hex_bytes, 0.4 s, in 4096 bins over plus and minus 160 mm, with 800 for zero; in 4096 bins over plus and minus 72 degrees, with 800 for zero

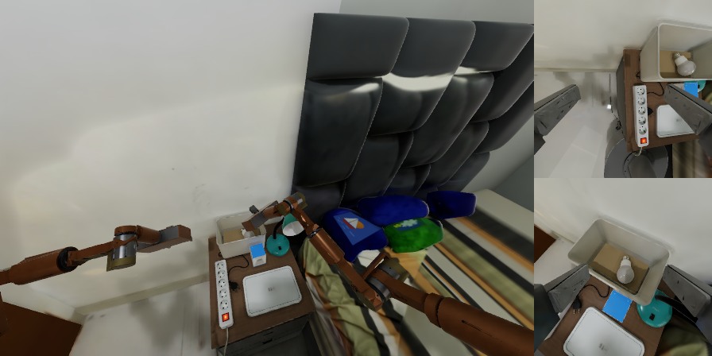R -65 660 522, -44 77 46, 72 0 70, 72. L -353 649 392, 5 90 43, 96 -17 24, 82. Base. Camera 938, 1 62 78, 100 -1 0

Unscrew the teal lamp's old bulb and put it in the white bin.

done
